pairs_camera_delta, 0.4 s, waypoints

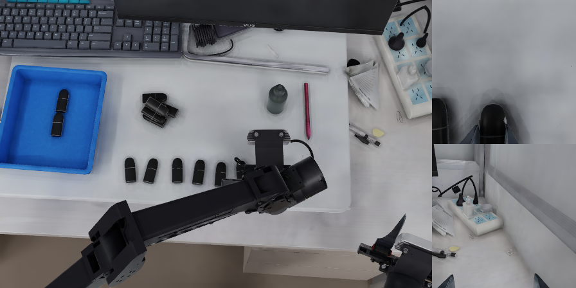R 357 147 1008, 41 -82 41, 91 34 -23, 57. L 98 61 1138, 1 -16 99, 100 1 -1, 19. Camera 1110, 0 -34 -94

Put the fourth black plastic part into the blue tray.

R: position x=+1 y=+0 z=+0 rotation rx=+0.2 ry=-0.1 rz=-0.1 grip=-1 | L: position x=-29 y=-14 z=-31 rotation rx=-0.2 ry=+0.5 rz=+0.7 grip=-10
